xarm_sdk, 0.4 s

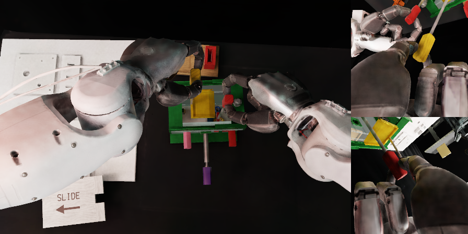R 454 -52 251, 6 64 -77, -100 3 -6, 14, tips -40 -86 194, -38 -106 194, -20 -78 101, 0 -78 92, 18 -85 81. L 476 10 336, 2 -51 -86, 100 3 0, 16, tips -45 85 193, -43 109 193, -20 76 99, 0 77 93, 18 84 83. Camera 248 51 965, 24 0 -97, 0 -100 0
right.set_servo_cartesian([453.6, -52.1, 250.5, -175.6, 39.7, -88.8])
right.set_gripper_position(130)
right.move_thumb(-39.7, -86.4, 194.1)
right.move_index(-37.6, -106.4, 194.3)
right.move_middle(-19.8, -77.5, 100.6)
right.move_ring(-0.2, -77.9, 92.3)
right.move_little(18.2, -84.9, 80.9)
left.set_servo_cartesian([475.9, 9.8, 336.4, 179.9, 30.5, 91.9])
left.set_gripper_position(148)
left.move_thumb(-44.6, 85.0, 192.7)
left.move_index(-43.0, 109.4, 192.5)
left.move_middle(-20.2, 75.8, 98.8)
left.move_ring(-0.4, 76.8, 93.1)
left.move_little(18.4, 83.5, 82.7)

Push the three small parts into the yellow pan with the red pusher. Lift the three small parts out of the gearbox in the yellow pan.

right.set_servo_cartesian([453.8, -52.2, 250.7, -175.6, 39.7, -88.8])
right.set_gripper_position(0)
right.move_thumb(-39.8, -86.1, 194.3)
right.move_index(-37.4, -105.9, 194.1)
left.set_servo_cartesian([475.7, 9.7, 318.8, 179.9, 30.0, 92.4])
left.set_gripper_position(0)
left.move_index(-42.8, 108.9, 192.3)
